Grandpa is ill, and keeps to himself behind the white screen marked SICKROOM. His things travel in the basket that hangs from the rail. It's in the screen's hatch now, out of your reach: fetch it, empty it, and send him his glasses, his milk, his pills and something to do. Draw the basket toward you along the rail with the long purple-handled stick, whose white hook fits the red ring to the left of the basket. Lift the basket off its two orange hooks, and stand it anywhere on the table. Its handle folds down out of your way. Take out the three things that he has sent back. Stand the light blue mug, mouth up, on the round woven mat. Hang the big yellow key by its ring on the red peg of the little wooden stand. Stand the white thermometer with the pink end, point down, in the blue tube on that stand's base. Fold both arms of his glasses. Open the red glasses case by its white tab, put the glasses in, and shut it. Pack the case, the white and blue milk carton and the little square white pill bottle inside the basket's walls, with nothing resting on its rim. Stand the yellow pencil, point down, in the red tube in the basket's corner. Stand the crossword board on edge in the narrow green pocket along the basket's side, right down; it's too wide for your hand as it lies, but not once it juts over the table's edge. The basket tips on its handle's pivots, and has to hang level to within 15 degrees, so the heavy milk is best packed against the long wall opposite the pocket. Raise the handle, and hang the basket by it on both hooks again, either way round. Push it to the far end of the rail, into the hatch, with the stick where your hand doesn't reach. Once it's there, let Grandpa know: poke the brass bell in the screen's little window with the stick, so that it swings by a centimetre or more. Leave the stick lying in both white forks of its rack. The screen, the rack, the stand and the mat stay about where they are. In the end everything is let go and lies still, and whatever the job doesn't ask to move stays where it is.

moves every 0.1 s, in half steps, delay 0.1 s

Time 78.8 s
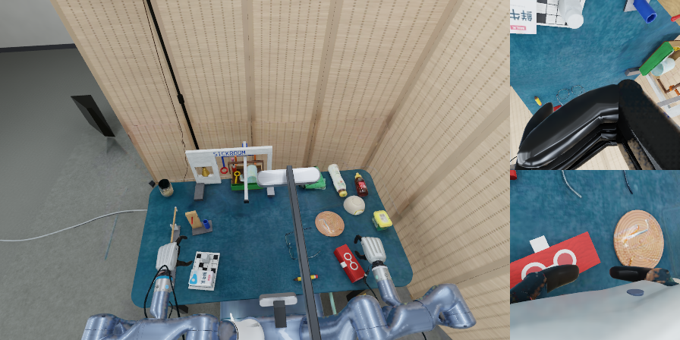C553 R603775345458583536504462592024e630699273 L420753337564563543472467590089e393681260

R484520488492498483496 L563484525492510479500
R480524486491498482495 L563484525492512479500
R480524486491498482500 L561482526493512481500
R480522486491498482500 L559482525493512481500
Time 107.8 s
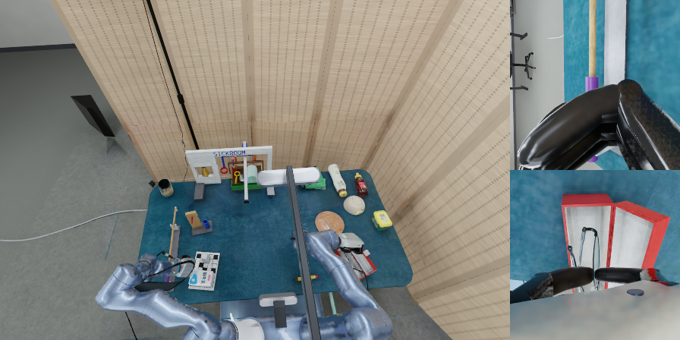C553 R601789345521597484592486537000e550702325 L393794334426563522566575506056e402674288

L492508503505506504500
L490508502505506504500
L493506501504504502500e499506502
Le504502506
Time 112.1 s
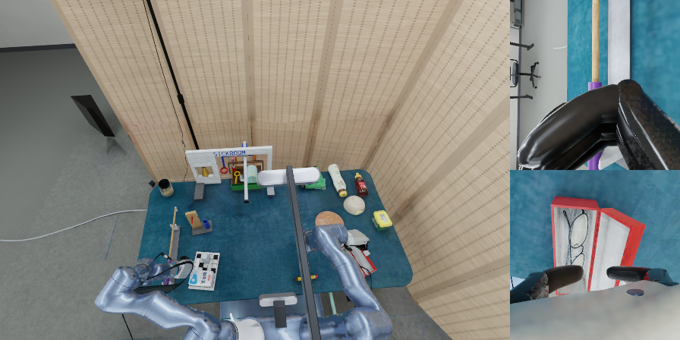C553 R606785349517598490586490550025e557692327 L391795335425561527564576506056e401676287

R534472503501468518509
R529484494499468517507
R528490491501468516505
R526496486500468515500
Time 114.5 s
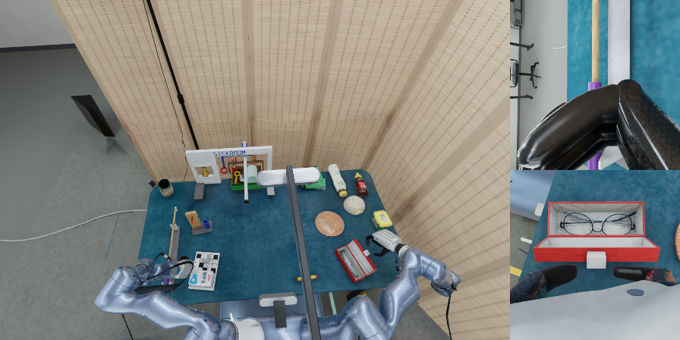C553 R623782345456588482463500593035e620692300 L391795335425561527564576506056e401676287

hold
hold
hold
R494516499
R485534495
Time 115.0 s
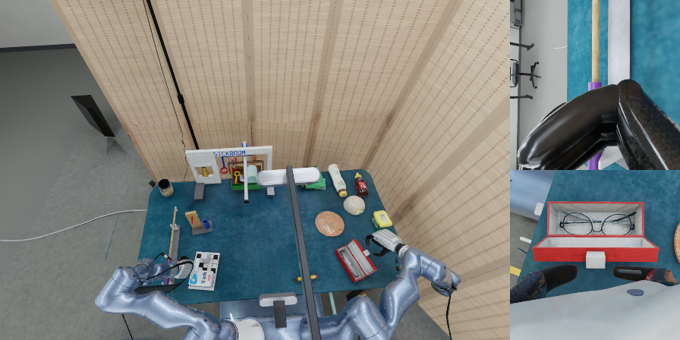C553 R623782345456588482463500593035e620693299 L391795335425561527564576506056e401676287

R480542491
R480542491
R489524495499502502476
R496508498500502500476
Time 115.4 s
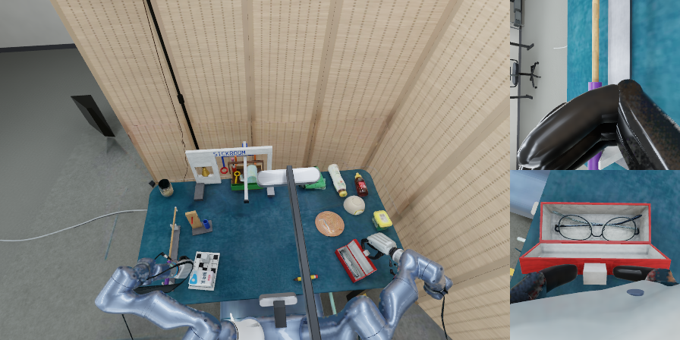C553 R619789343456588482462500593032e620697300 L391795335425561527564576506056e401676287

R502500501500502500491
hold
hold
hold
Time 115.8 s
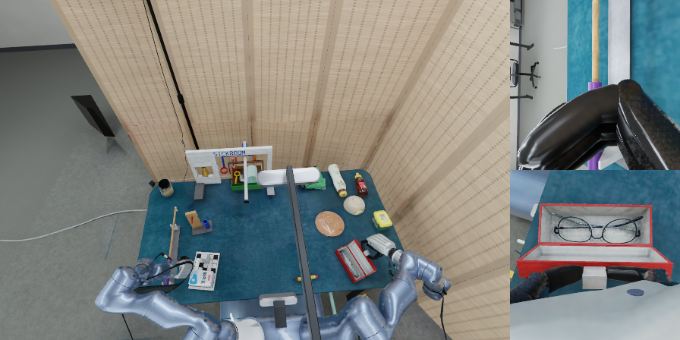C553 R619790343456588482463500593021e620696300 L391795335425561527564576506056e401676287

R494496499507500485500
R485492495512500470500
R478492490510504469500
R476492489511504472500
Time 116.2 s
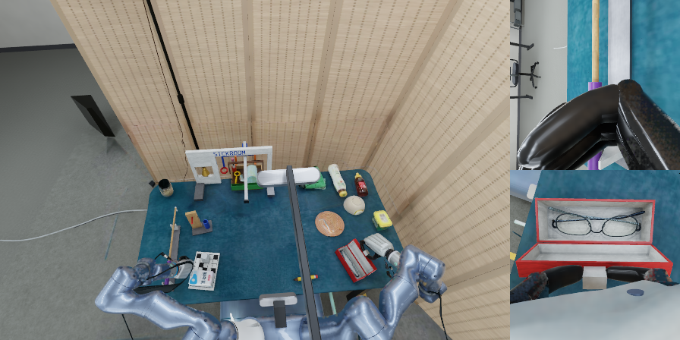C553 R617789343474596490462500592021e619691301 L391795335425561527564576506056e401676287

R476494489511504472500
R476496489511504472500
R475498488510504474500
R473500487510504474500
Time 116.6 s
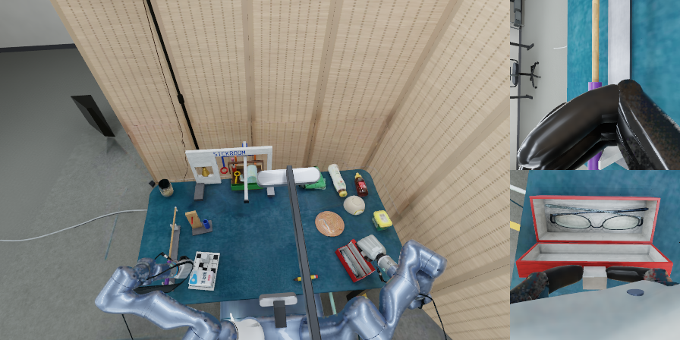C553 R614788341495600498462500592021e617687303 L391795335425561527564576506056e401676287

R472502489511504472500
R470504488513504473500
R470506488512504475500
R471506487512502475500
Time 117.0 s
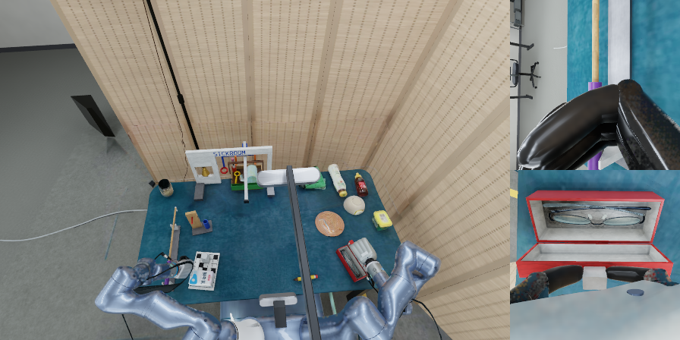C553 R610788340520598508462500593021e617693304 L391795335425561527564576506056e401676287

R477506492506502487520
R487506494500502500520
R497502497499500502508
hold
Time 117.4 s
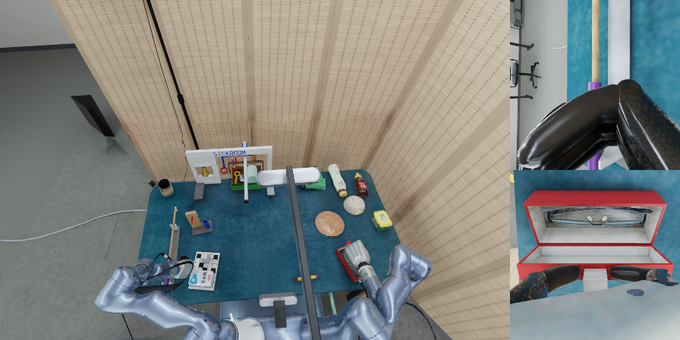C553 R607788339529595511463500593029e616700304 L391795335425561527564576506056e401676287

hold
hold
R517494506
R533490511
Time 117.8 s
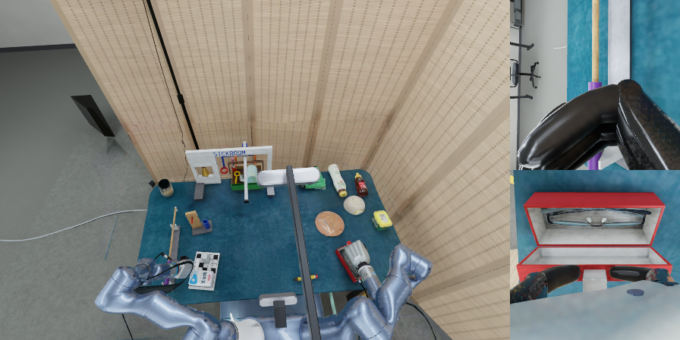C553 R607788339527596511463500593029e616700304 L391795335425561527564576506056e401676287

R525506512
R506528505
R478532490
R454536475495500502500
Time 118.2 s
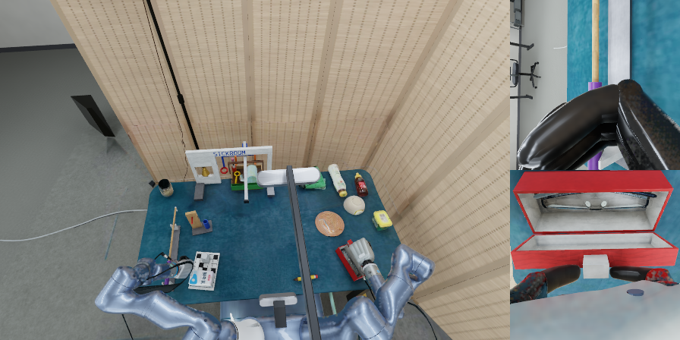C553 R610791340530595512463500593029e616700304 L391795335425561527564576506056e401676287

R465516486
R476514491
R479516493
R477518492
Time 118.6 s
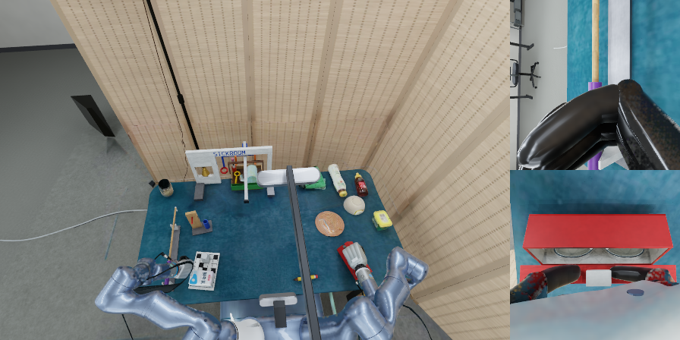C553 R604794338529595512463500593029e615706304 L391795335425561527564576506056e401676287

R484514492
R491512496
R493512497
R495512497
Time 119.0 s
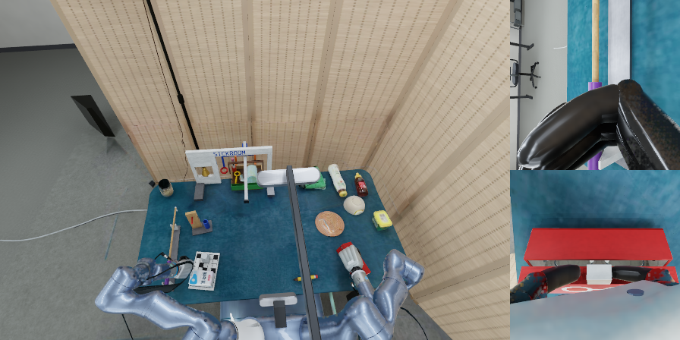C553 R601796337529595511463500593029e614710303 L391795335425561527564576506056e401676287

R494514499
R494512499
R496506498
hold
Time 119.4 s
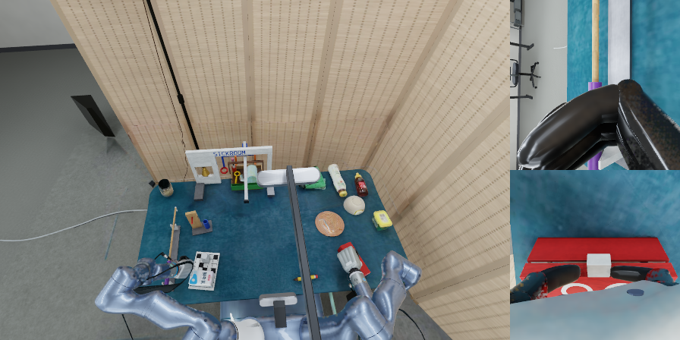C553 R600799336529595511463500593029e614713303 L391795335425561527564576506056e401676287

hold
hold
R505498504
R508494506
R511490510
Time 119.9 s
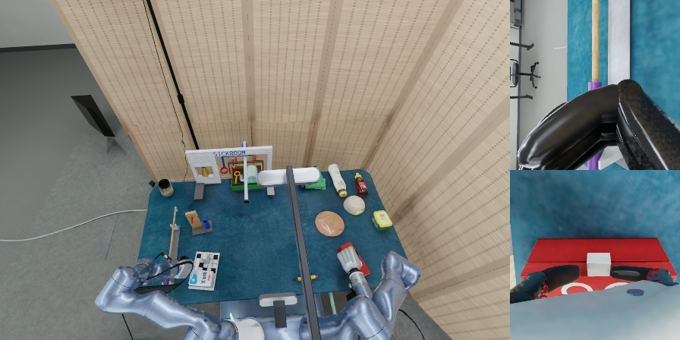C553 R601798336529595511464500593029e614712303 L391795335425561527564576506056e401676287

R511490510
R506494505
R505500503
R507506503
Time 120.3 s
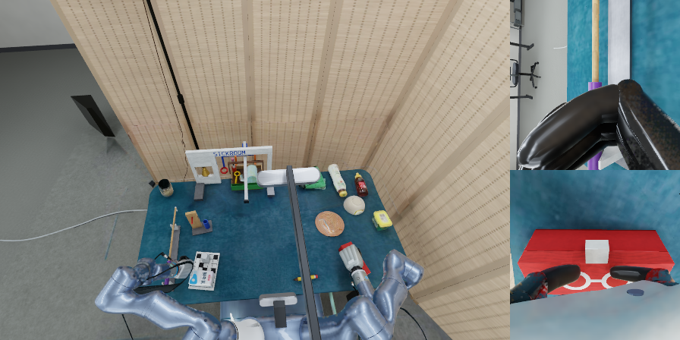C553 R603797338529595512464500593029e614710303 L391795335425561527564576506055e401676287

R509506504
R505508503
R502512501
R501512498
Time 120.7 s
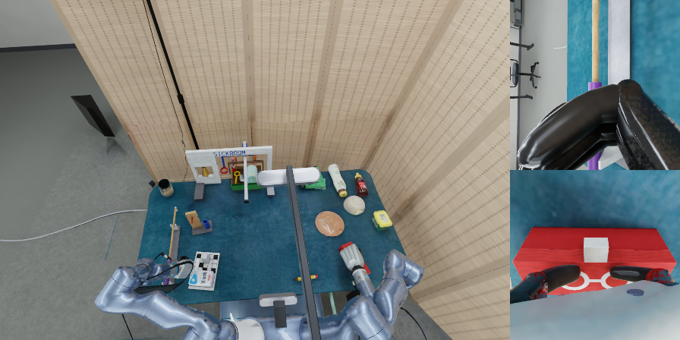C553 R604798339529595513464499593029e615710303 L391795335425561527564576506055e401676287

R500500500500500500500
R500500500
R498500499
hold
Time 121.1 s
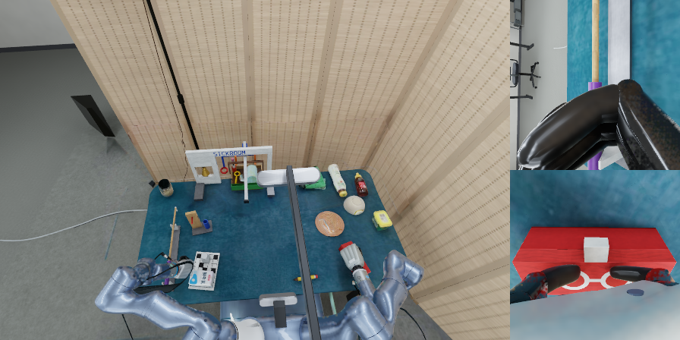C553 R604798339529595513464498593029e615710303 L391795335425561527564576506055e401676287

hold
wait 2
R499484497 L489508506
R498470495 L476518509
R501476498 L483514503
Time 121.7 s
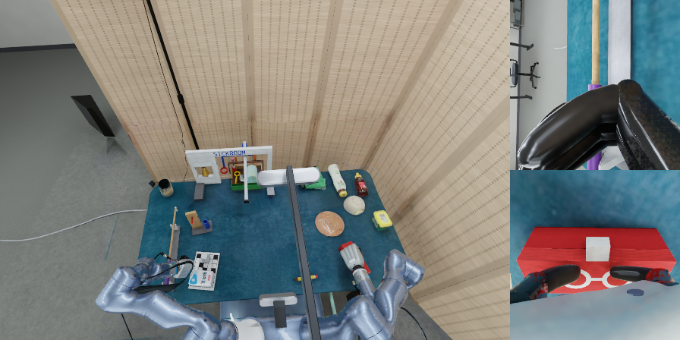C553 R604795339529595512464499593029e615709303 L389797336425560528564577507055e401677288

R501478498 L489512499
R499476497 L486514502
R498474499 L481514502
R500484500 L490510498
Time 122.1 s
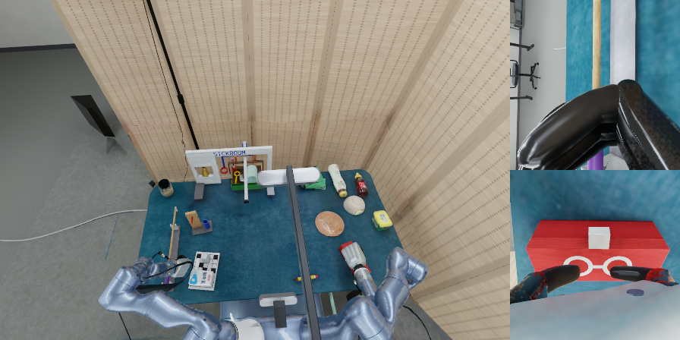C553 R604792338529595512464499593029e616706304 L387799337425560528564576507055e401680288

R500494500 L492508498
L489510499
L488510501
L489510499
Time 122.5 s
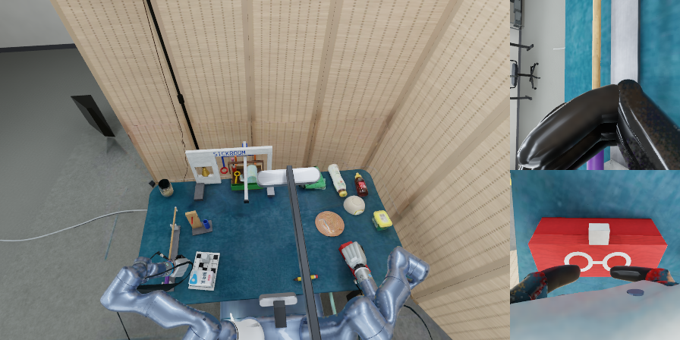C553 R604790338529595512464499593029e616704304 L385800338425560528564576506055e400683289

L488510501
L492506498
L497502497499500502472
L500502496499500502472
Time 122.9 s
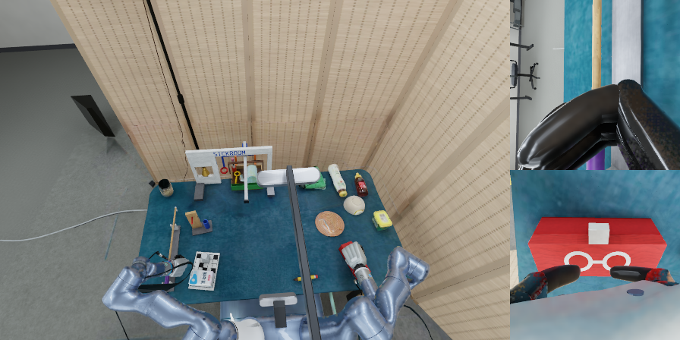C553 R604790338529595513464499593029e616704304 L383802338425560528564576506046e400685289

L498500499500500500492
hold
hold
hold
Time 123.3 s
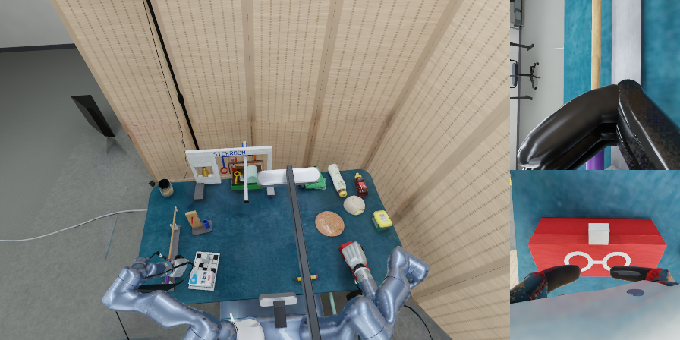C553 R604790338529595513464499593029e616704304 L383802338425560528564577506026e400685289

hold
L501500498500500500475
L500500500500500500475
L499500502500500500487
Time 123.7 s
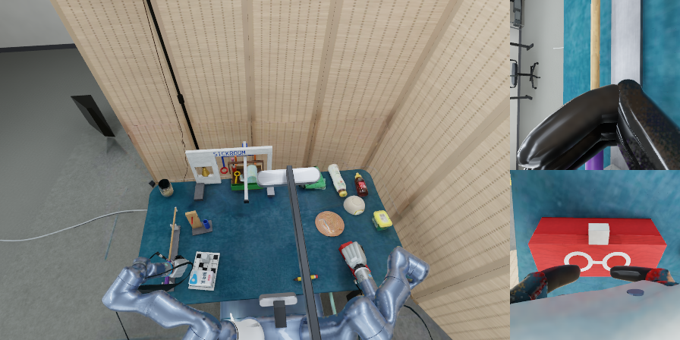C553 R604790338529595513464499593029e616704304 L383802338425560527564577506017e400685289

L499500502500502500487
L500500500500500500487
hold
hold
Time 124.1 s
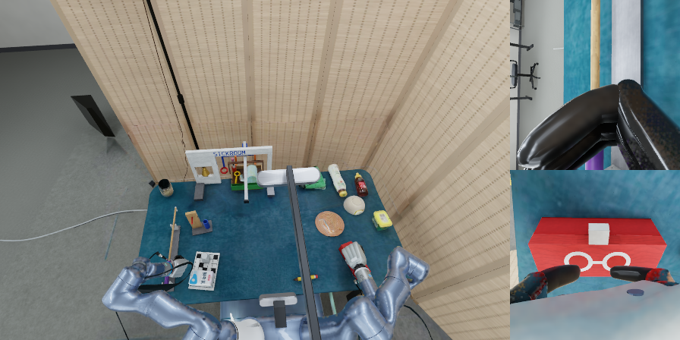C553 R604790338529595513464499593029e616704304 L383802338425560528564577506017e400684289

hold
hold
L500474500
L500448500
L511428514
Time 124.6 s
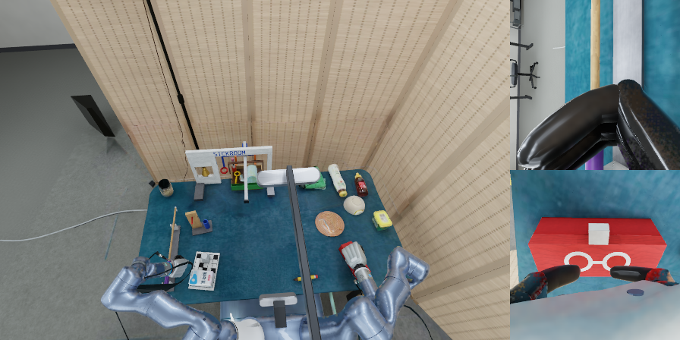C553 R604790338529595513464499593029e616704304 L383797338425561527564576506017e402680289

L525424522
L543422540500504500490
L549424547
L560426552502506501490
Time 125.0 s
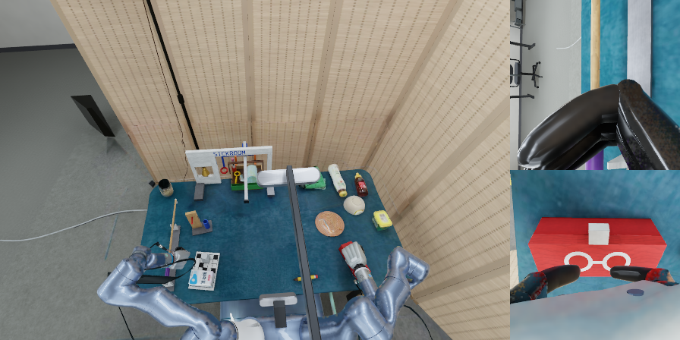C553 R604790338529595513464499593029e616704304 L389784343425561526564576506017e407668291

L559426549501506503490
L560430552
L564434556502506501490
L563458549500506500490
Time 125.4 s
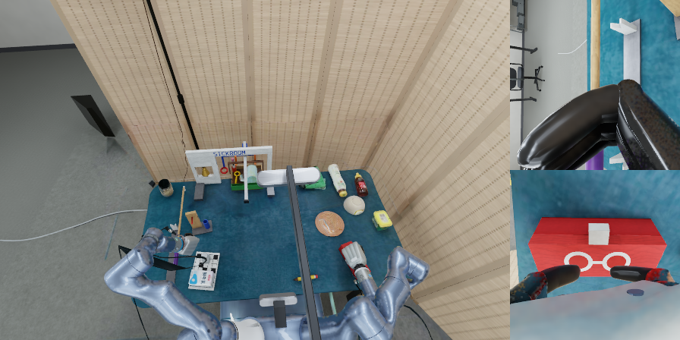C553 R604790338529595513464499593029e616704304 L404768355426561528564576505017e418657295

L559478545e551486532
L554488540500504500490e548492533
L557496539
L557506539498504499490
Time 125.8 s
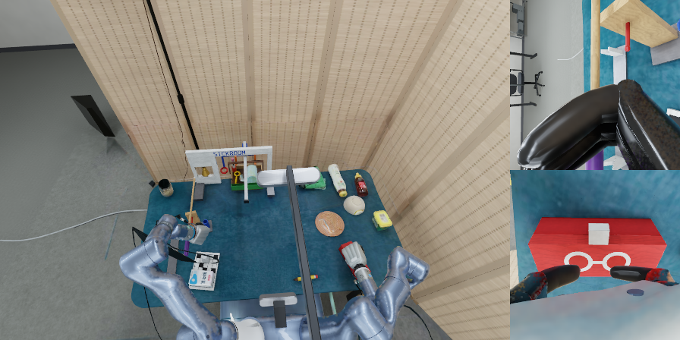C553 R604790338529595513464499593029e616704304 L414764363426561530565576504017e426655300

L557510539
L557512539
L557512539501504498490
L557512539
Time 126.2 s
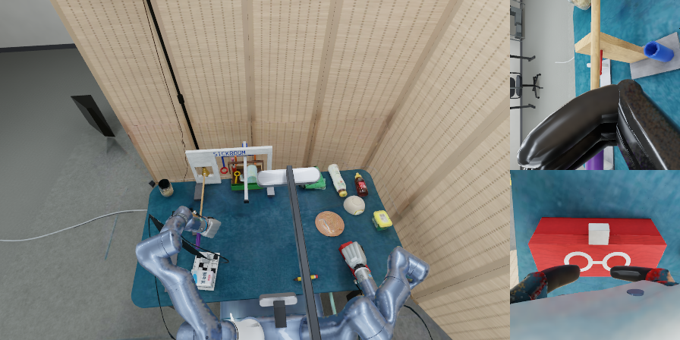C553 R604790338529595513464499593029e616704304 L425766371427561530565576502017e433658307

L559512540
L559512540500504500490
L551512537
L532510521
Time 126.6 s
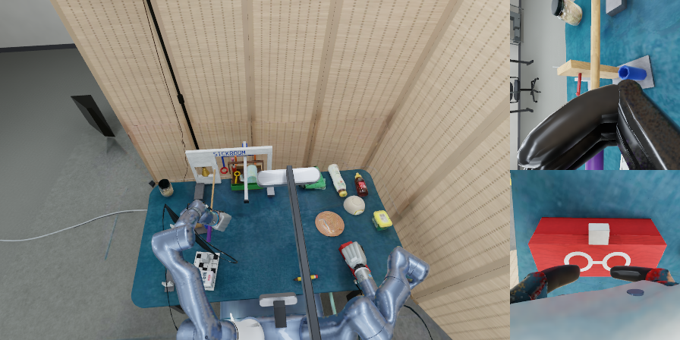C553 R604790338529595513464499593029e616704304 L438769380428562532565576502017e441662313

L521508521
L518508524
L520508523
L517508516
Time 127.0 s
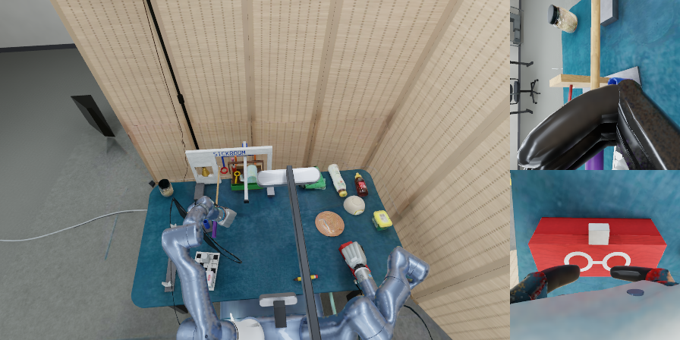C553 R604790338529595513464499593029e616704304 L441770385428562532565576502017e444666315

L511508514499500502490
L510506511
L511506510
L508504510
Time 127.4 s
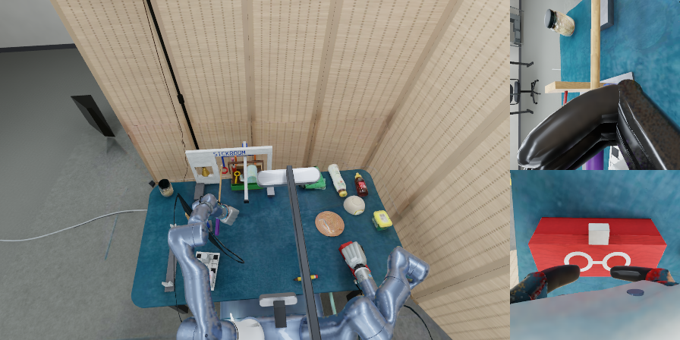C553 R604790338529595513464499593029e616704304 L444771388428561532565576502017e447669318

L509504509499502502490
L507504508
L505504504
hold
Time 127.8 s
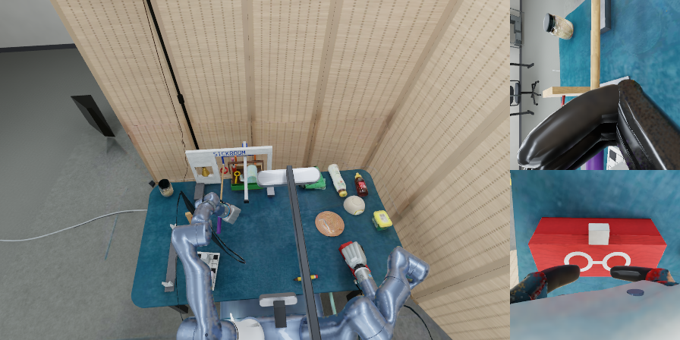C553 R604790338529595513464499593029e616704304 L446772390428561533565576501017e449671318

hold
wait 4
L501516498
L501532498
L503538495500498500490
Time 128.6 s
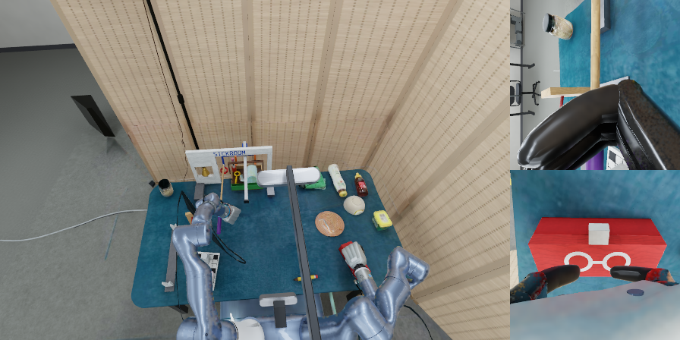C553 R604790338529595513464499593030e616704304 L445775390427560532564577501017e449672319

L503536495
L503520475
L499506455
L496492447501502498490
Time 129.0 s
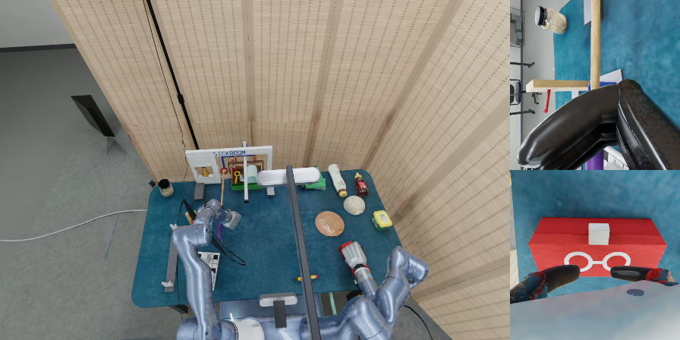C553 R604790338529595513464499593030e616704304 L445780384427560532564577501017e447672318

L494490442501504498490
L490492436498504499490
L489492433498504499490
L493494457
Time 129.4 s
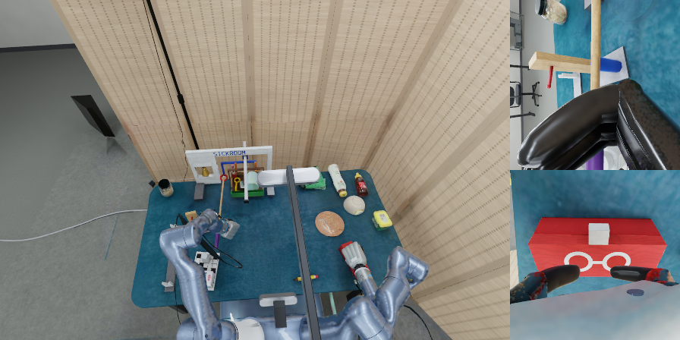C553 R604790338529595513464499593030e616704304 L444779372428561534564577498017e442665315

L491494458500502500490
L488492446500506500490
L490496456
L489496457501504498490
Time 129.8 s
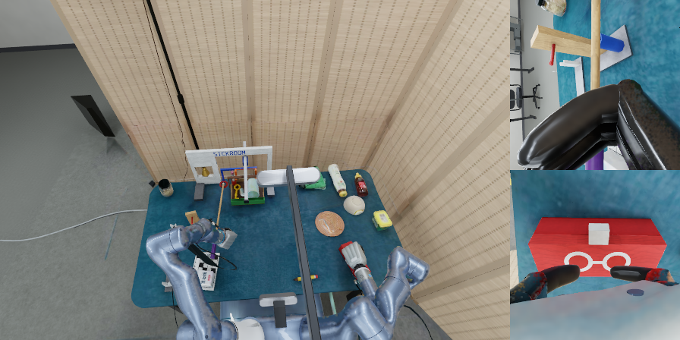C553 R604790338529595513464499593030e616704304 L441778362429561535564577495017e435660310

L484494444500508500490
L485496456
L488494459498504499490
L484494444500508500490
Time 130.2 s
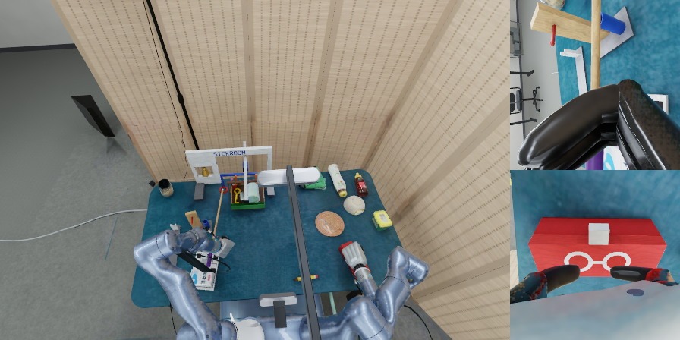C553 R604790338529595513464499593030e616704304 L438777351431561539563577492017e428658304

L487498457
L486496458499504497490
L480492447500510500490
L483496455
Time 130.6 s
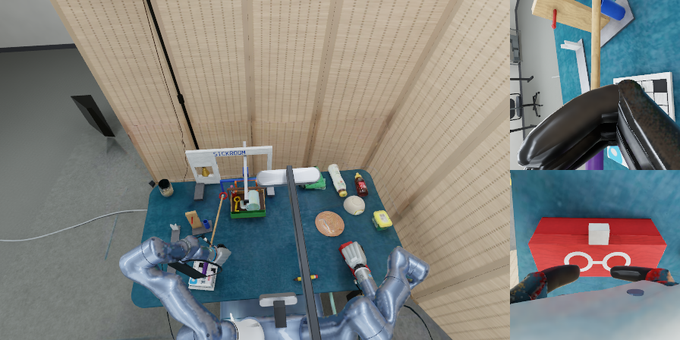C553 R604790338529595513464499593030e616704304 L435777340433562542563577487017e422656298

L484496458500506500490
L479492446500510500490
L483496457
L482496459498506499490
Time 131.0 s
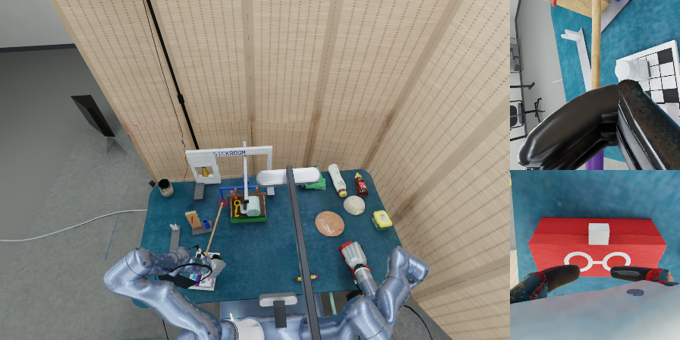C553 R604790338529595513464499593030e616704304 L432776332435562544562577484017e417654291

L475494444500510500490
L483496455e492488474
L485496462498504499490e499488482
L483496457496502498490
